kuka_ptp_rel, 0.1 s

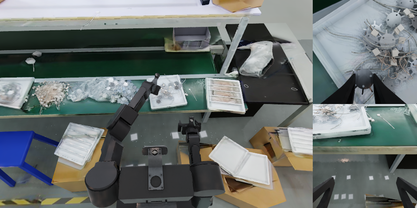R joints 3 6 -1 -113 -6 -1 44, 436 -228 7, 92 1 -40, 1 -100 -1, 99. L joints 63 1 -47 47 41 2 -64, 669 -26 60, 48 -30 -83, -51 -86 2, 27. Camera -147 1 1083, 56 -2 -83, -4 -100 0

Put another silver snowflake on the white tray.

L: PTP_REL {A1 -0.12, A2 0.09, A3 -0.09, A4 -0.46, A5 -0.05, A6 -0.16, A7 0.44}
L: GRIP(16.6)
